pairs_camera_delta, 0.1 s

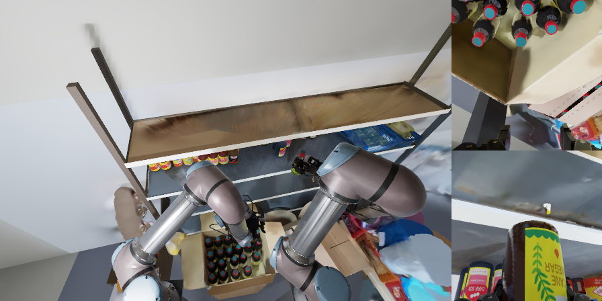R 416 75 1133, -42 -14 90, -85 39 -34, 58. L 209 503 1150, 52 81 28, 62 -58 52, 56. Camera 992, -2 -68 -73

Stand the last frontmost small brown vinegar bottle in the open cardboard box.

R: position x=-31 y=+43 z=-43 rotation rx=+0.5 ry=-5.1 rz=-5.5 grip=-39 | L: position x=+6 y=-89 z=-76 rotation rx=-0.1 ry=-2.4 rz=-2.6 grip=+1
